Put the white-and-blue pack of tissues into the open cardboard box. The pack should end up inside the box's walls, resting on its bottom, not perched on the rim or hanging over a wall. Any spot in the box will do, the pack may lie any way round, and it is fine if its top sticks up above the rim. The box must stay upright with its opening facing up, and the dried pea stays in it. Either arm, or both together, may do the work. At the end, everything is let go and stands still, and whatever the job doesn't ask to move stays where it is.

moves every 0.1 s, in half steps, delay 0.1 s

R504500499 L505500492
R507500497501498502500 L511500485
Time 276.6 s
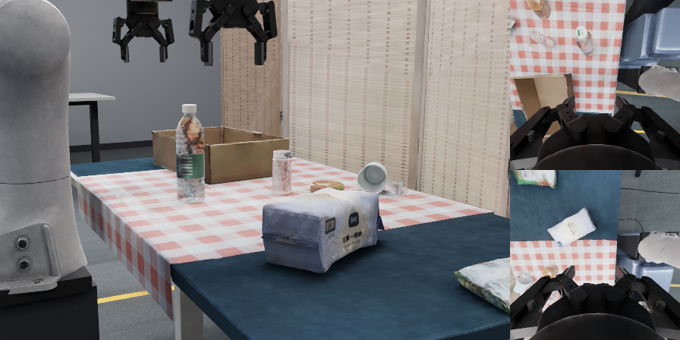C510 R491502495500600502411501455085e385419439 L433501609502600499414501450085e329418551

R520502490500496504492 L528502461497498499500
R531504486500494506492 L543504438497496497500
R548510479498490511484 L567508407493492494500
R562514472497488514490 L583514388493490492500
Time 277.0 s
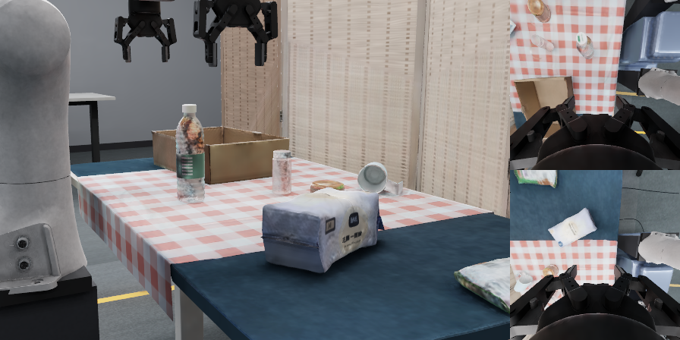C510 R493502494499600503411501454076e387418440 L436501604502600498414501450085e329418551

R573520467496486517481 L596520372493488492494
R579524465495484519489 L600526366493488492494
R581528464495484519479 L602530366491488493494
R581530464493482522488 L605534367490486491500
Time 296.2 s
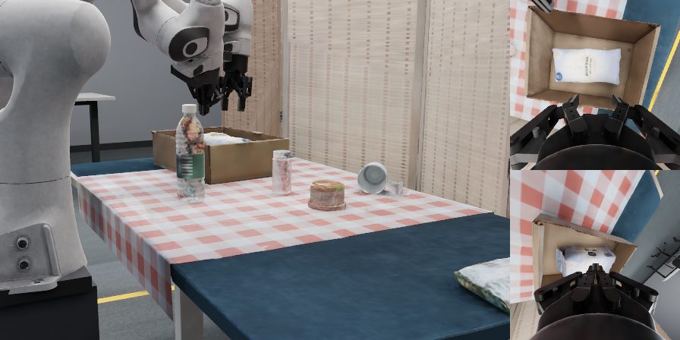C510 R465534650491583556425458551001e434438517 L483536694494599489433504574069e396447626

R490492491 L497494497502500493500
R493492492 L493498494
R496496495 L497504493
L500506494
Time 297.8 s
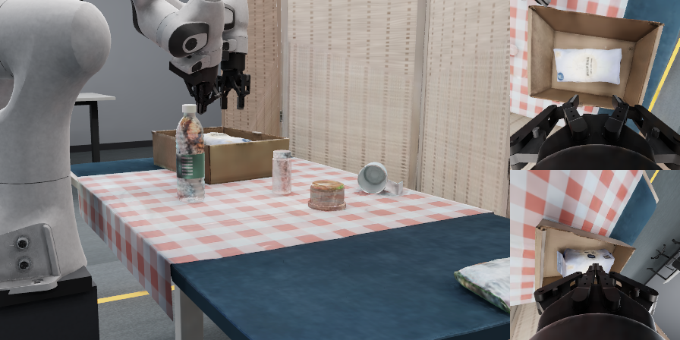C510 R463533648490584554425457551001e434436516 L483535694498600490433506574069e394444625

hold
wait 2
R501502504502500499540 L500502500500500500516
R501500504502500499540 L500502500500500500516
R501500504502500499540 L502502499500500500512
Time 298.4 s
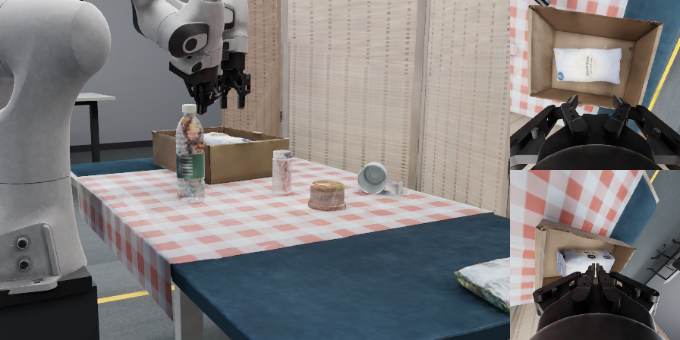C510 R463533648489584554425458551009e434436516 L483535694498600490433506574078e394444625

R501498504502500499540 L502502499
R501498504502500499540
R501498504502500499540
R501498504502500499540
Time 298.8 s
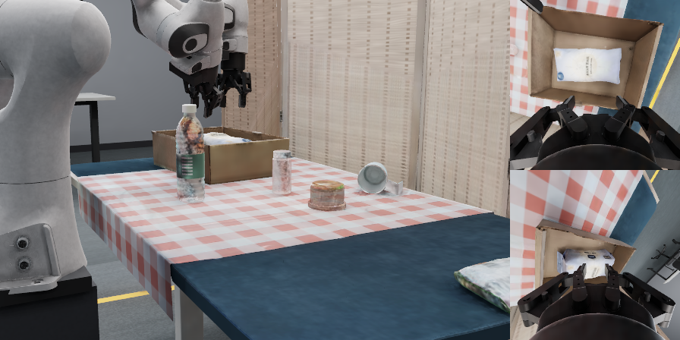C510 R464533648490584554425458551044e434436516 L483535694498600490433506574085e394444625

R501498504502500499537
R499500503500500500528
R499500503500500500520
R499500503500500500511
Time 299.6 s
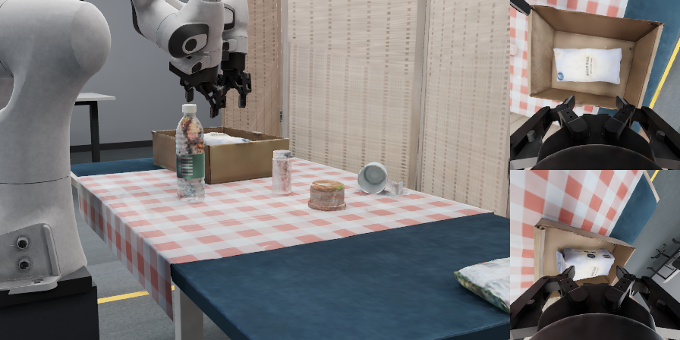C510 R464533649490583554425457551085e434436516 L483535694498600490433506574085e394444625

hold
hold
hold
hold
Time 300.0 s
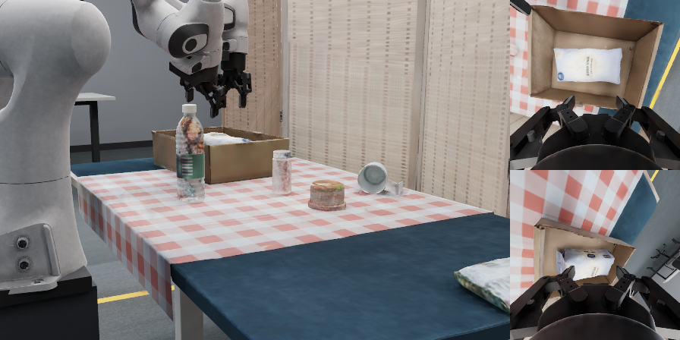C510 R464533649490583554425457551085e434436516 L483535694498600490433506574085e394444625

hold
hold
hold
hold
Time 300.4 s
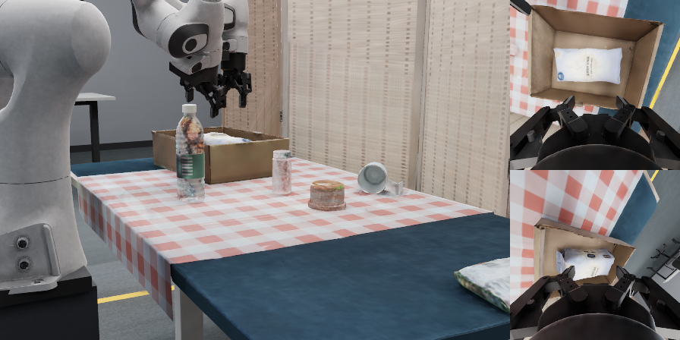C510 R464533649490583554425457551085e434436516 L483535694498600490433506574085e394444625

hold
hold
hold
hold
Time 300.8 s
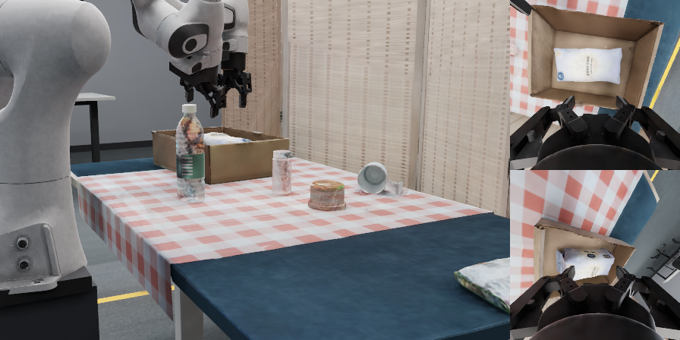C510 R464533649490583554425457551085e434436516 L483535694498600490433506574085e394444625

done
